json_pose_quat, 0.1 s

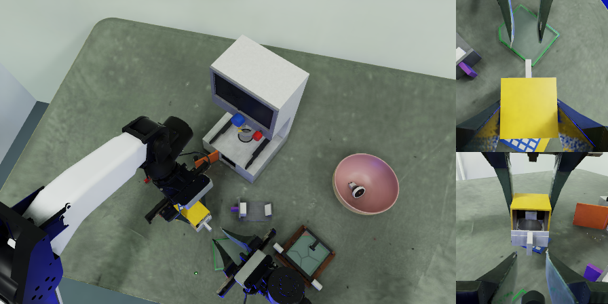R 276 55 72, 48 85 -23, 87 -49 1, 24. L 314 125 85, -27 -42 -87, -86 50 2, 44. Camera 159 7 787, 40 10 -91, 24 -97 -1
{"right": {"position": [0.276, 0.055, 0.072], "rotation": [0.313, -0.675, -0.398, -0.537], "gripper": 0.024}, "left": {"position": [0.314, 0.125, 0.085], "rotation": [0.227, 0.484, -0.836, 0.118], "gripper": 0.044}}

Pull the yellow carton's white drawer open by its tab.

{"right": {"position": [0.283, 0.069, 0.066], "rotation": [0.315, -0.678, -0.391, -0.537], "gripper": 0.022}, "left": {"gripper": 0.000}}
